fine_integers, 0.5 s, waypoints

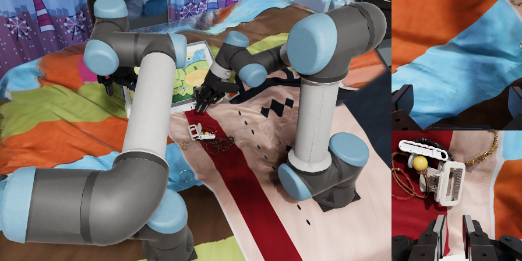R 428 10 97, -1 43 -90, -2 90 43, 16. L 334 284 325, 1 1 -100, -64 -77 -2, 85. Camera -489 377 1104, 61 -23 -76, -35 -94 0
42849,970,9666,286,-30551,-6854,1604,33447,28442,32513,-29384,10672,-64,8495

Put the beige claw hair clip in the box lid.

40315,-2058,9279,-2314,-29462,-8561,1633,33445,28443,32509,-29384,10672,-63,8493
